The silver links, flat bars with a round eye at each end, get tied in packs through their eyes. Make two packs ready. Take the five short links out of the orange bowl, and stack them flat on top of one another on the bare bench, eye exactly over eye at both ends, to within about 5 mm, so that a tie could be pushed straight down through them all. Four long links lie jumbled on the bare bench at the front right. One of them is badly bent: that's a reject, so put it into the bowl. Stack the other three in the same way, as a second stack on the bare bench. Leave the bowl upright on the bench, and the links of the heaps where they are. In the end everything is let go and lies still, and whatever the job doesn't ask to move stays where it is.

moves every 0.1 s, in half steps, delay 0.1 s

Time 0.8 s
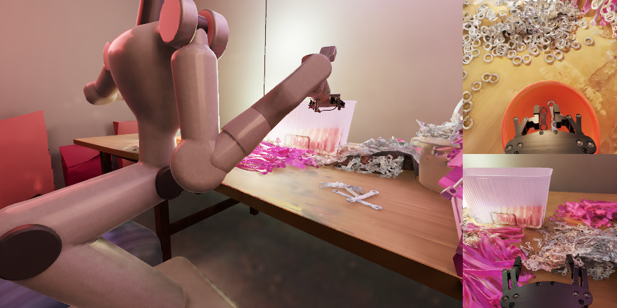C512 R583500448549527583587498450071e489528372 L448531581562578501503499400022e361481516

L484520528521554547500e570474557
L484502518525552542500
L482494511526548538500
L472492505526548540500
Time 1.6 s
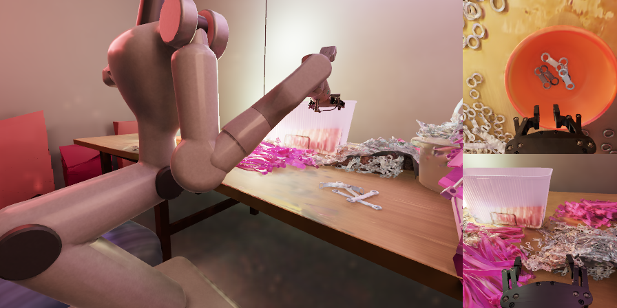C512 R583500448549527583587498450071e489528372 L438536586507599507435510424022e374463529

L499496502
L499500502
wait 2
L494504492497488500500
L487506484493476499500
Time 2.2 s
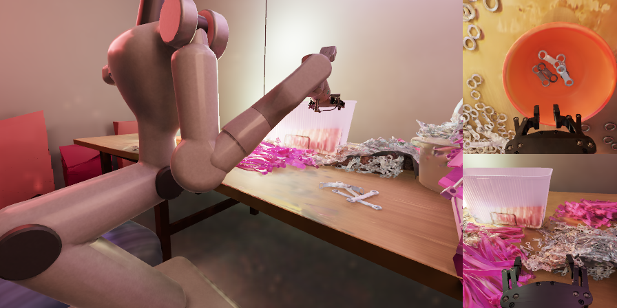C512 R583500448549527583587498450071e489528372 L437535586507599508436510424022e374462529

L482512472488462495500
L479516463487452494500
L476534464485450495500
L477548465485452495500
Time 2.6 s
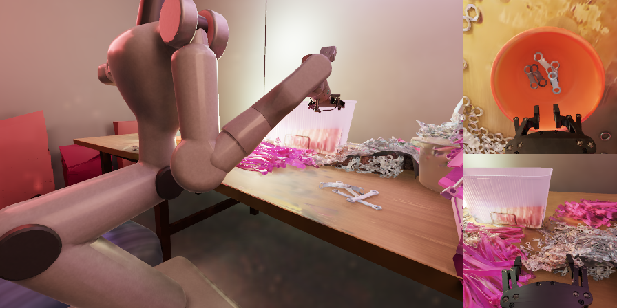C512 R583500448549527583587498450071e489528372 L434538580509600501462505408022e370462527

L484548476491470498500
L491540489496490499500
L497522495
L497510497
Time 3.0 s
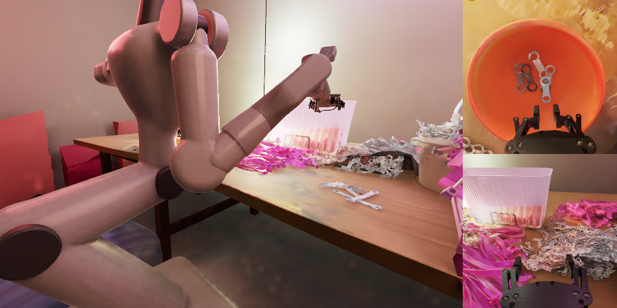C512 R583500448549527583587498450071e489528372 L431547576511599498479500402022e368463526

hold
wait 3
L514518496
L524536494
L518542491
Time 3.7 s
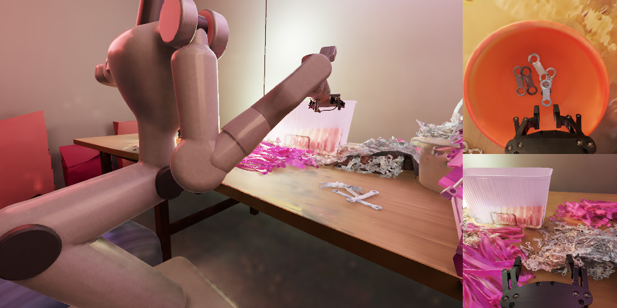C512 R583500448549527583587498450071e489528372 L434551575512599498479500402022e369464526

L508540494
L501528496
L500518497
L500510500
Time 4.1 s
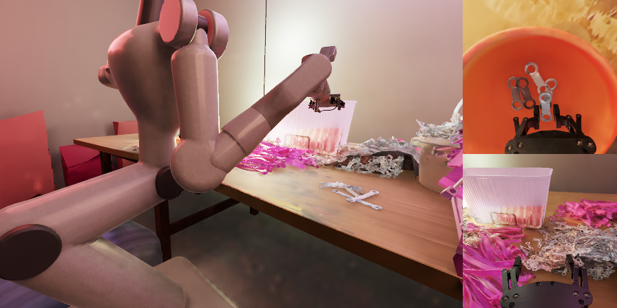C512 R583500448549527583587498450071e489528372 L435556575511599498479500402022e371466527

L500506500
hold
hold
hold
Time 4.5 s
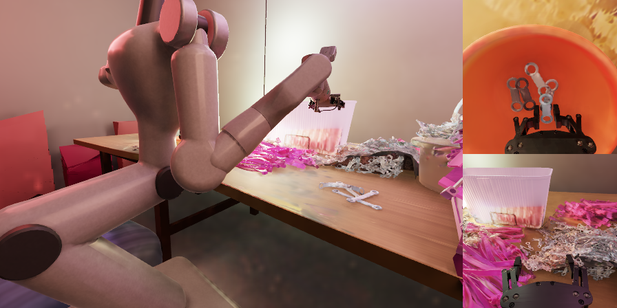C512 R583500448549527583587498450071e489528372 L435557575511599497479500402022e371466527

hold
L500502500
L500504500
L500506500
L500506500
L498506499
L500506500
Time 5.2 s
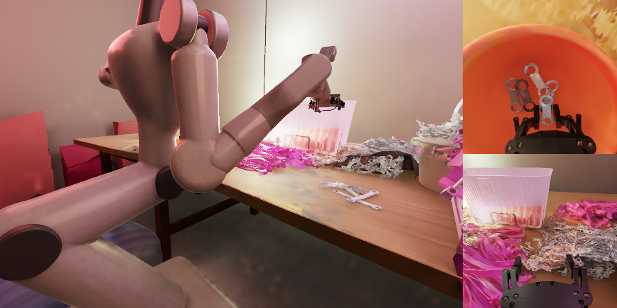C512 R583500448549527583587498450071e489528372 L435558575511599498479500402022e372466528

L500500500
hold
L500498500
hold
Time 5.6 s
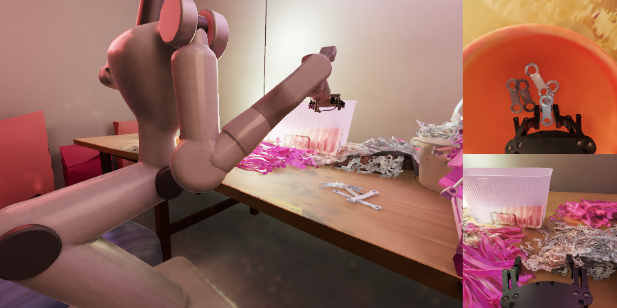C512 R583500448549527583587498450071e489528372 L435558575511599497479500402021e372466528

hold
hold
L500500500500500500495
L500500500500500500495
L500500500500500500490
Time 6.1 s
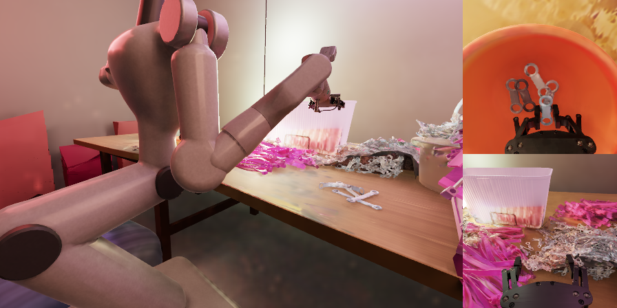C512 R583500448549527583587498450071e489528372 L435558575511599497479500402018e372466528

L500500500500500500491
L499478502500500500492
L499456502500500500494
L509416492503508500495
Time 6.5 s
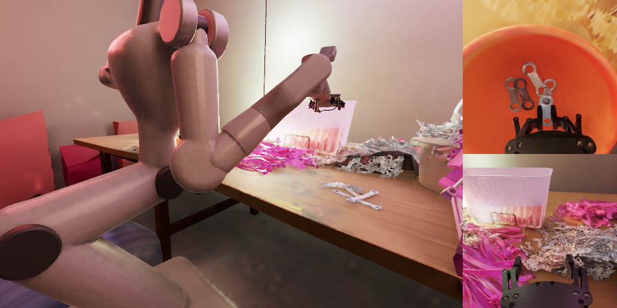C512 R583500448549527583587498450071e489528372 L435554575511599497479499402012e371465527

L515388479503516500495
L538414443506542502505
L551452412509564505500
L561482389505574507500
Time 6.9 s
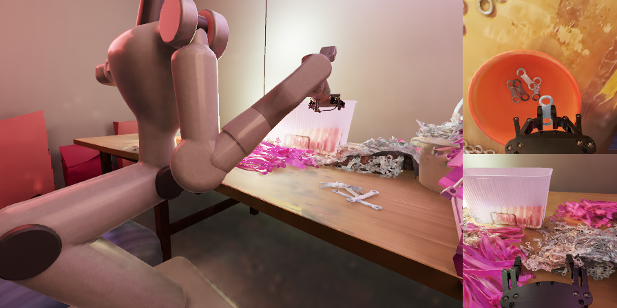C512 R583500448549527583587498450071e489528372 L439539566507600498458501409012e369462527

L561494389505576507500
L553526401506570508500
L550554411506562508500
L527564441502536504500
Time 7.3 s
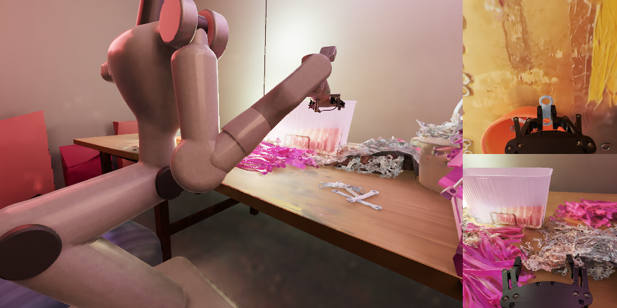C512 R583500448549527583587498450071e489528372 L452543544500600501415501447012e375461530

L508562472499514502500
L498536493
L498512496e506492502
Le502490501
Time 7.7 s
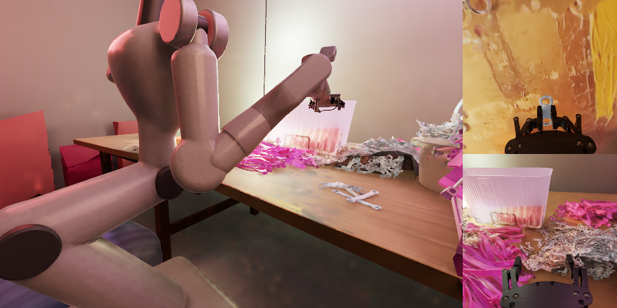C512 R583500448549527583587498450071e489528372 L453551540500600500412500452012e379463531

hold
hold
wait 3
L507506485
L515510470
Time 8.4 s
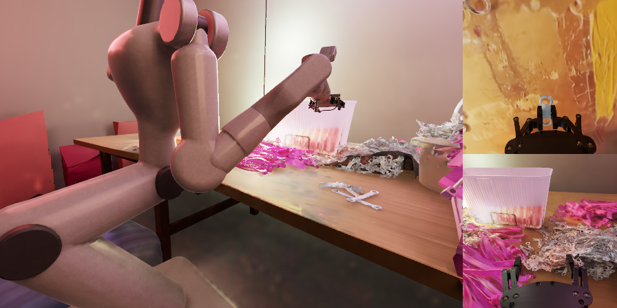C512 R583500448549527583587498450071e489528372 L454551540500600501412500452012e379462532

L519518456
L520522454
L513528466
L507530482
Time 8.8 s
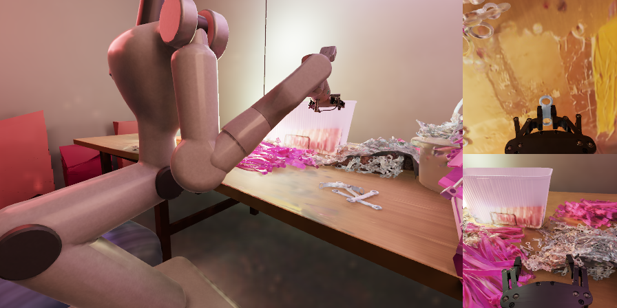C512 R583500448549527583587498450071e489528372 L458555532500600501412501452012e383463533

L501524493e513494506
L497516497e510488503
L497508503
L500506500
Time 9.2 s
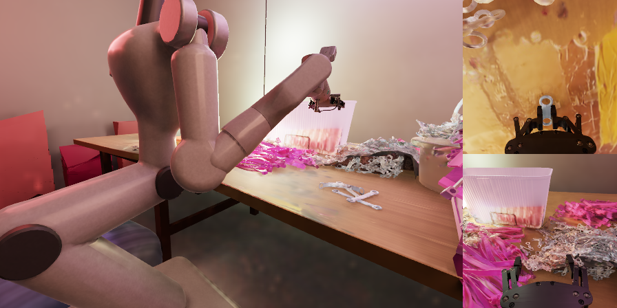C512 R583500448549527583587498450071e489528372 L458559531500600500412500452012e385463534

hold
hold
hold
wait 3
L500498500500498500540
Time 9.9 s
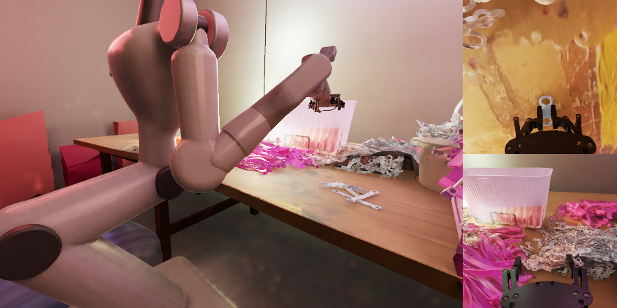C512 R583500448549527583587498450071e489528372 L458559531500600500412500452012e386463534

L500498500500498500540
L502496501500500500540
L502494501500500500527
L502476501500500500515
